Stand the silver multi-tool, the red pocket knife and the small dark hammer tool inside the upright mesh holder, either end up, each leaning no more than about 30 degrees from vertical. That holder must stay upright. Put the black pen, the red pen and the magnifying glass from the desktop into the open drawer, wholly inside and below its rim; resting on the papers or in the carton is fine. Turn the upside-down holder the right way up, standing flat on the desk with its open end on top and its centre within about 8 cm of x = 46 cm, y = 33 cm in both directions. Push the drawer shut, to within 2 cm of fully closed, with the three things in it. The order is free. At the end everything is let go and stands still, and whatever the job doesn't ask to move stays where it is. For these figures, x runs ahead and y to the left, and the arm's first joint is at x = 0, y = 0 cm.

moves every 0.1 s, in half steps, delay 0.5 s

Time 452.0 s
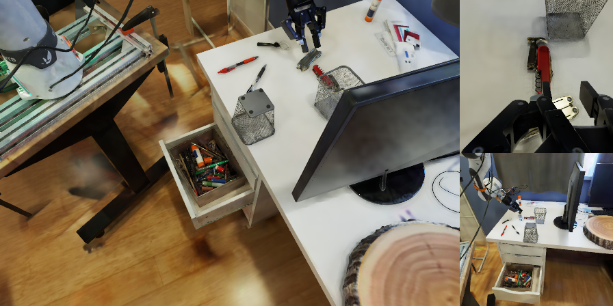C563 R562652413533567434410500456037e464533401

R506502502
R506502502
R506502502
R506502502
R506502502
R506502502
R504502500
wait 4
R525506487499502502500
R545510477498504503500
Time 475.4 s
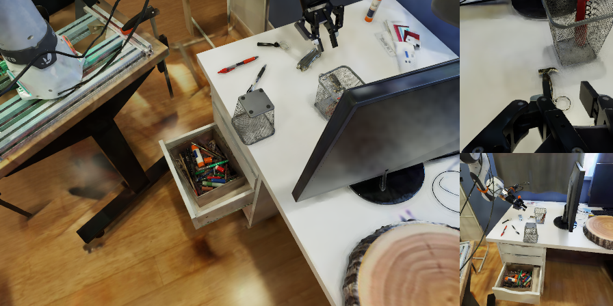C563 R571647408534557425406513468037e464540410

R521518511495490508500
R522514507497494505500
R521510504
R521508504
R521508504
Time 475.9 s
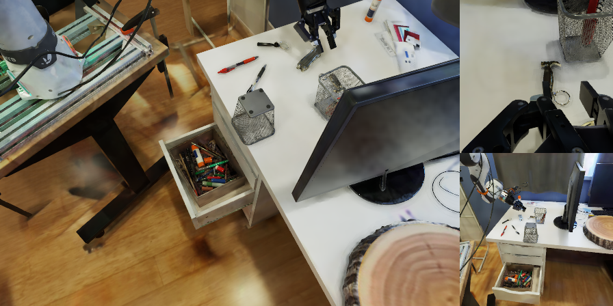C563 R572650410536556426409504459037e464542411

R521508504
R521508504
R521508504
R519508503
R519508503
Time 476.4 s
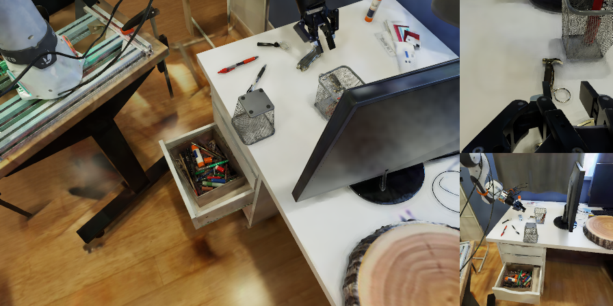C563 R572651411537556426410501456037e464543412

R517502503
R515498502
R515494502
R513492501
R512492503
R511494502
R511494502
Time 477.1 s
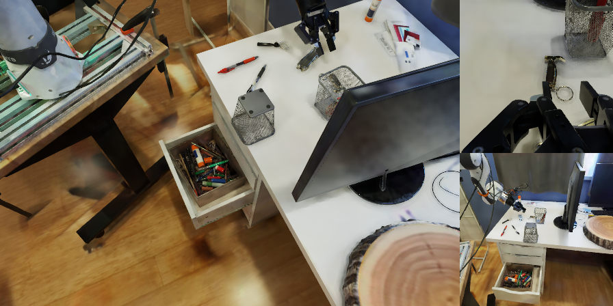C563 R573653411537556426410500455037e464546412

R511494502
R511494502
R511494502
R509494501
R507496500
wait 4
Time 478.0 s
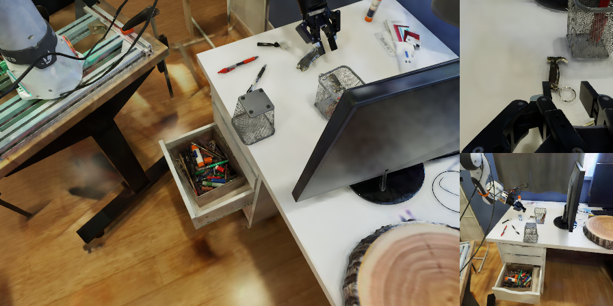C563 R574652411537556426411500455037e464546412

hold
R511518479499496502500
R521534463499494502500
R525540461500494500500
R525546461
R520544468
R517540473
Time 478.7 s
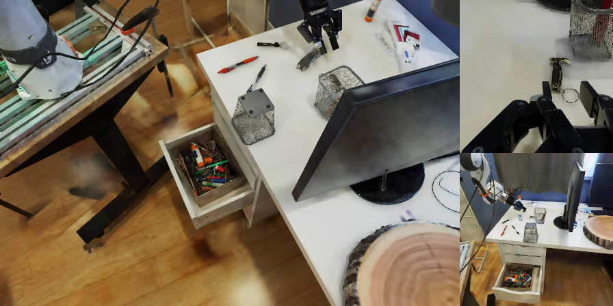C563 R575652411537556426411500455037e465547412

R516534479
R514528485
R513522487
R511516493
R510514492
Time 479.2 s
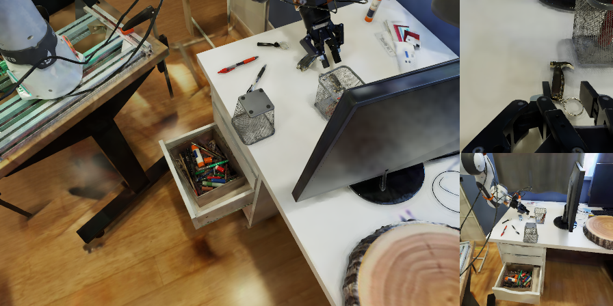C563 R577659404538556426411499454037e466551410

R510514492
R509516489
R509518489
R508514491
R508510495
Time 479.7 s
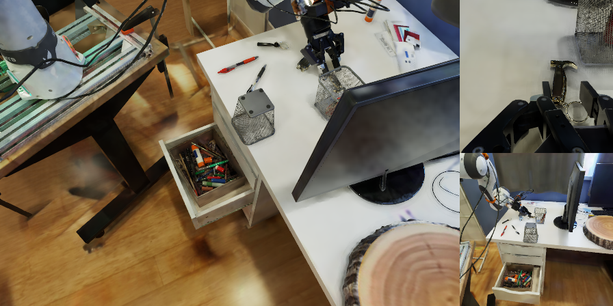C563 R578663401538555426411499454037e467555409

R507506500
R506504502
R506504502
R504504500
R504504500
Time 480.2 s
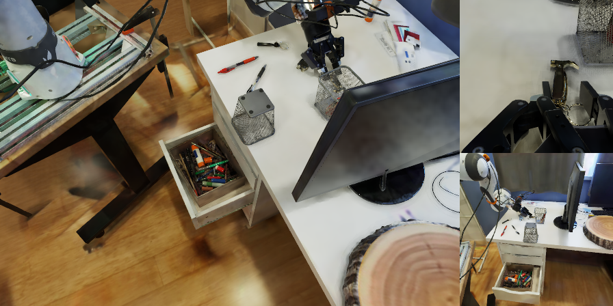C563 R579665399538555426411499453037e467557408

R504504500
R504504500
R504504500
R503504499
R501504498
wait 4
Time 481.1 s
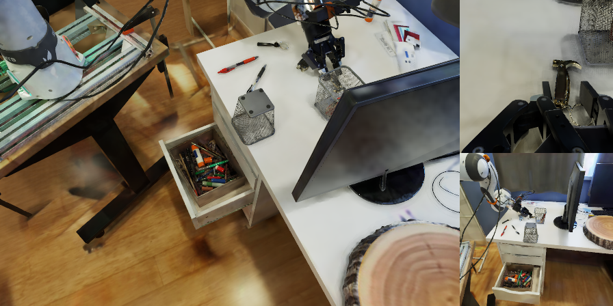C563 R580666399539556427412499453037e467557408

R499500502501500498463
R499500502500500500463
R497500501500500500466
R498500499500500500476
R497500501500500500484
R498500499500502500490
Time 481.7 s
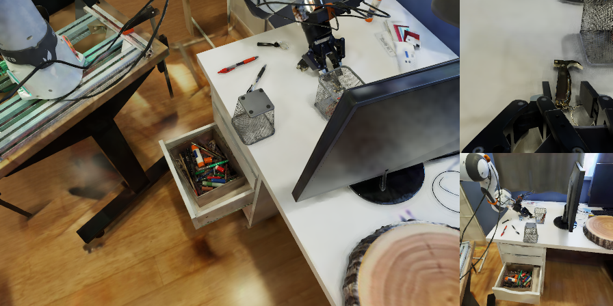C563 R580666399539556427412500452036e467557408

R497500501500502500490
R497500501500502500490
hold
hold
hold
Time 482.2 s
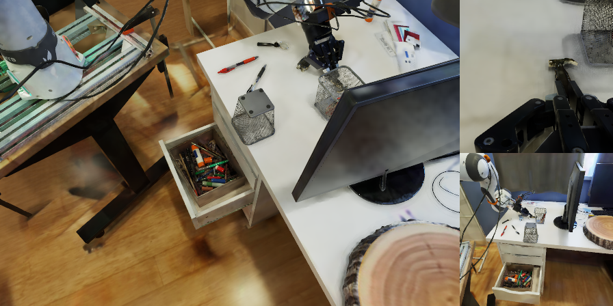C563 R580666399540556427412500452011e467557408

hold
R496474502
R497448505
R497410527504502498490
R495376546507504497490
R488362568509506496490
R480360580511508497490
R475374577515510498490
R472388567518512497490
R470402547521516497490
R471412531525518494490
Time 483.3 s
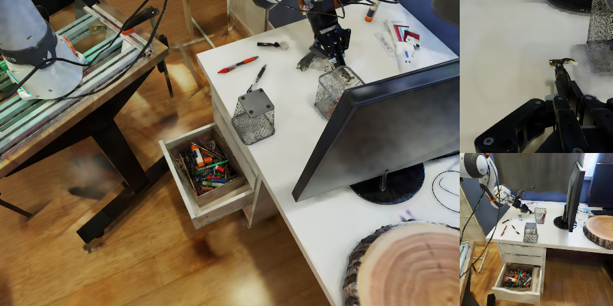C563 R583657404542556429412505452011e467553408

R469422516530522490490
R467430503535524489490
R467438493541526488490
R466444486545528486490
R464446482546528484490
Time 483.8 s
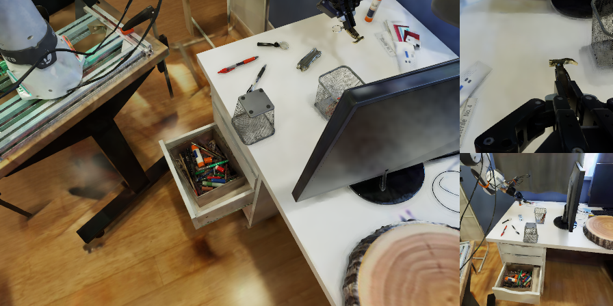C563 R585635419541563434410515459011e464541410

R462448481546528484490
R460450482547528485490
R457452482546528487490
R455458474546530487490
R455464470545532488490
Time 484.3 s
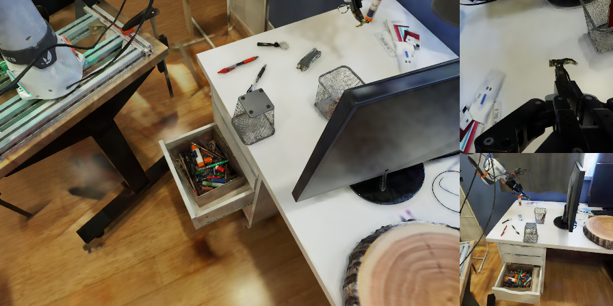C563 R584623420538573443408532478011e462530405

R453476461543532492490
R453484454544534494490
R454496445544534497490
R456502439544536497490
R457510433543536499490
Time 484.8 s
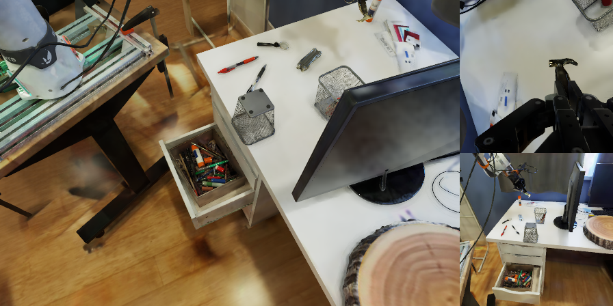C563 R584615416538583459411544506011e458519396

R457516430542538501490
R457520430543538503490
R458520431543538503490
R461518431543536503490
R463518432543536503490
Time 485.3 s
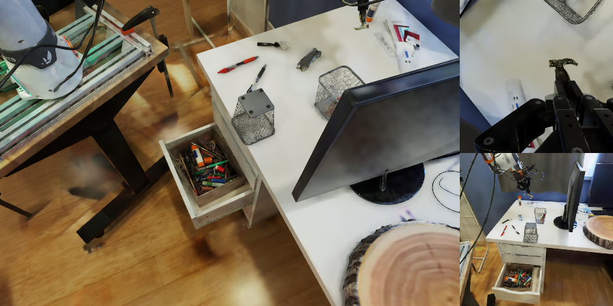C563 R582615406535590475417542537011e455513385

R465518435541534502490
R467516444537528502490
R471514460529522502490
R473514471525516502490
R478512482522512502490
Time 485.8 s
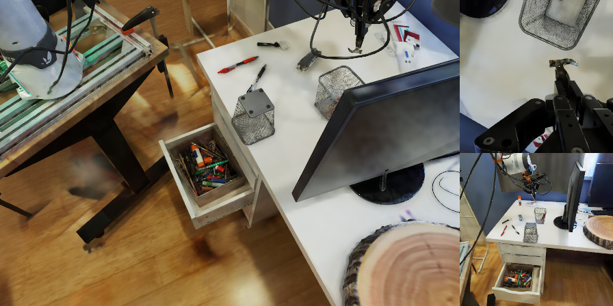C563 R579620391530595492430528566011e454511374

R481512486519510503490
R483510489516508501490
R485508490514506500490
R484506495512504500490
R484506495512502500490
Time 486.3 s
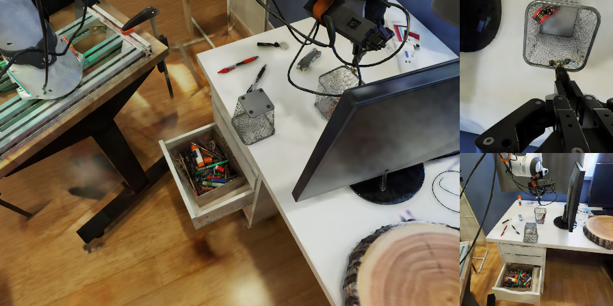C563 R577623379529595506445512582011e452511364

R484506495512502500490
R484508495510502499490
R485506498507502500490
R483504504
R485502509
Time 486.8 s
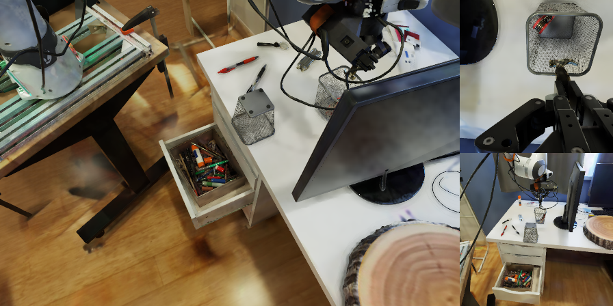C563 R576624375530595512451504587011e451512360

R485500512
R486500510
R485500509
R486500508
R486502508
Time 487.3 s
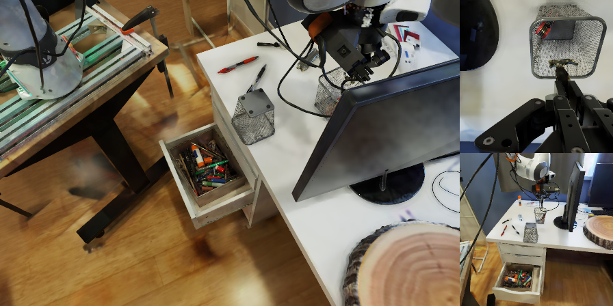C563 R576625372530594515454501589011e451513358

R486502508
R486500508
R486500508
R486500508
R486500508
R489522510
R491542511
R498568511
R506588509
R512594507
R514570504
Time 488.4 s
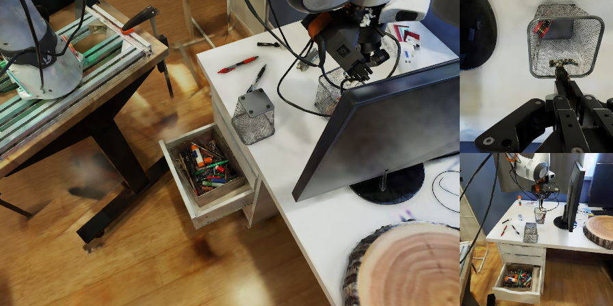C563 R576625373530594516454500589011e451514357

R519558500
R523548498494498498490
R522544495494498498490
R522542495494498498490
R519538496494496498490
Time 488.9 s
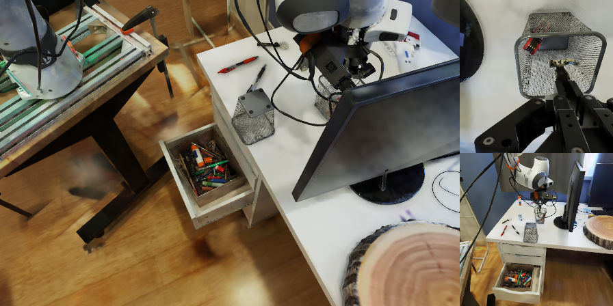C563 R574637376530594518454497589011e454518357

R519534496494496498490
R518524495493496500490
R516522493491498499490
R516520493491498499490
R515522495494498498490
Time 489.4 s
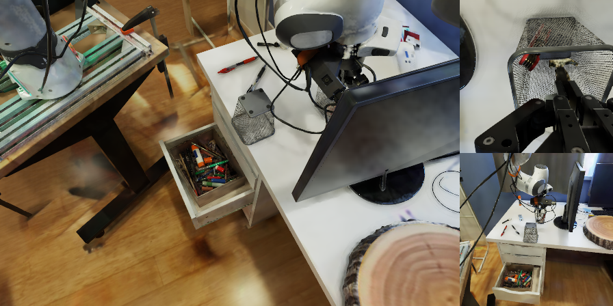C563 R575646377530594519454497589011e458524357

R515524495494498498490
R513520494494498498490
R511516493493498500490
R511510493493498500490
R510506495493498500490
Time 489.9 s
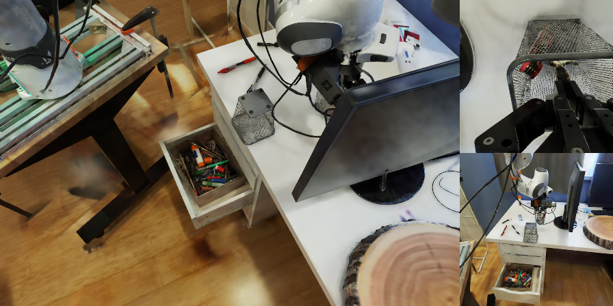C563 R576650377530594519454497589011e460527357

R510506495493498500490
R509506494493498500490
R507508493493498500490
R507508493493498500490
R507508493493498500490
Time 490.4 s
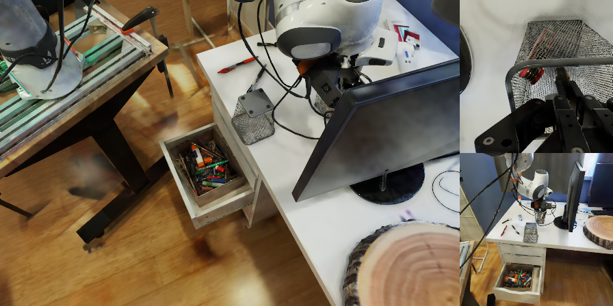C563 R577652377530594519454497589011e461529357

R509506494493498500490
R509506494493498500490
R507506497
R505506496
R505504496
R505504496
R505504496
R505504496
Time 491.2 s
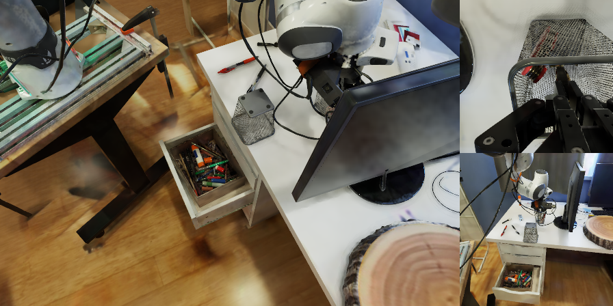C563 R577652377530594518453498588011e461529358

R505504496
R504504498
hold
hold
hold
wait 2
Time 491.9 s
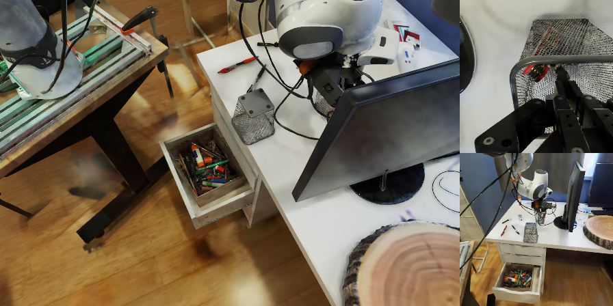C563 R578652376530594517453499588011e461529358

hold
hold
R498500499500498500514
R498498499500498500509
R498498499500500500509
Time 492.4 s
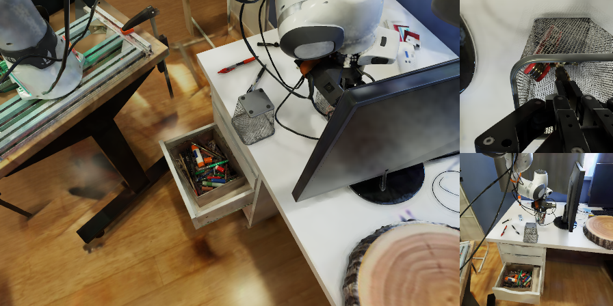C563 R578653376530594516453500588011e462530359

hold
hold
hold
hold
hold
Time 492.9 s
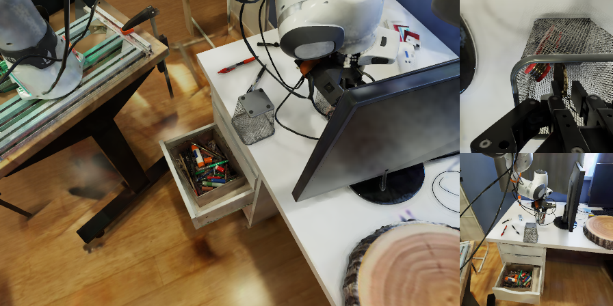C563 R578653376530594516453500588019e462530359

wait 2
R494484498
R492468497
R486428496
R478392493502502501500
R467386500507510504500
R455394507512520507500
R448430519517532511500
R446460530521540511500
R447482535523544512500
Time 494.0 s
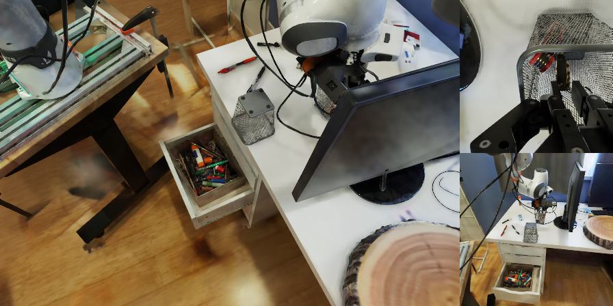C563 R579649375531594515453501588020e461528359

R452492536524548510500
R456490536524550510500
R460488534525550509500
R461484532524550508500
R463484529524552508500
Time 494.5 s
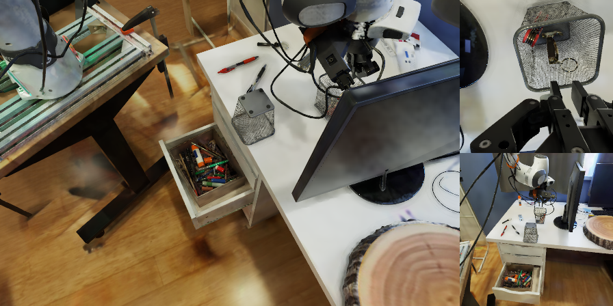C563 R576634376530594516469493595020e455517360

R463484529524552508500
R463484529524552508500
R463484529525550509500
R463484529525550509500
R463484529525550509500
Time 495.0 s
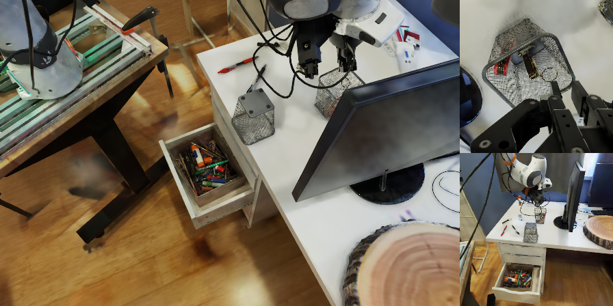C563 R571633381529593521500477597020e453513362

R463484529525550509500
R463484529527550510500
R463484529527550510500
R463484529528550508500
R462484526530550509500
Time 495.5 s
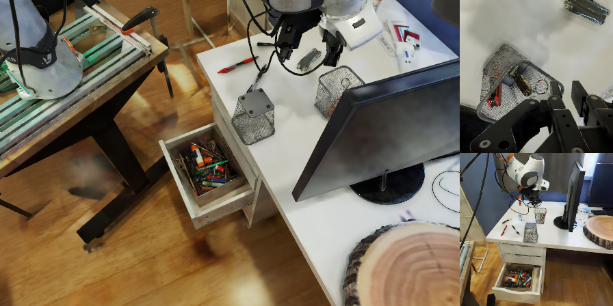C563 R566632386530591527536463586020e450509363

R461486525529550511500
R461486520529548511500
R463484521530548512500
R463484521530548512500
R463484521529548514500
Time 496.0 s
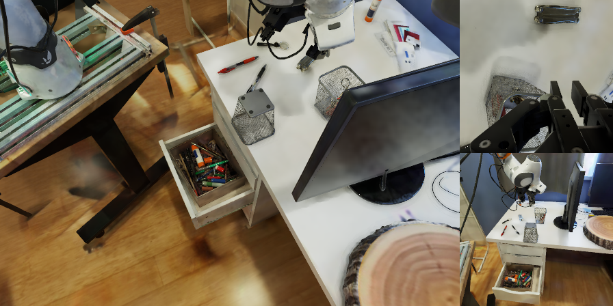C563 R563631391533589532560454566020e448507364

R463484521529548514500
R463484521531546515500
R461484520531546515500
R463486517531546515500
R464488515531546515500
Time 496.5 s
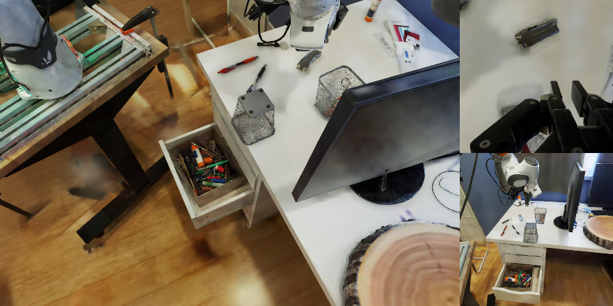C563 R559629396536585539579450536020e446505363

R469500516533544516500
R472512515533544516500
R483534513534544517500
R490552512536544518500
R500568512537542516500
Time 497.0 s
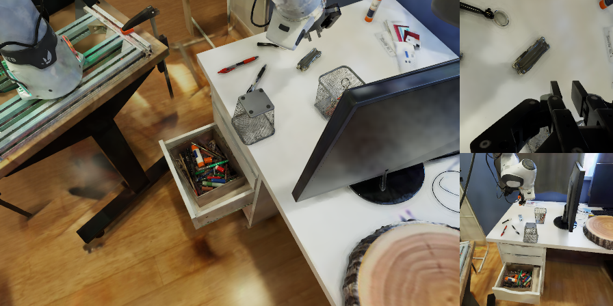C563 R555628401540580546589455502020e444504360

R510576511539542517500
R520574510538540515513
R524570508536536511513
R525554506531530508510
R523544505525524506518
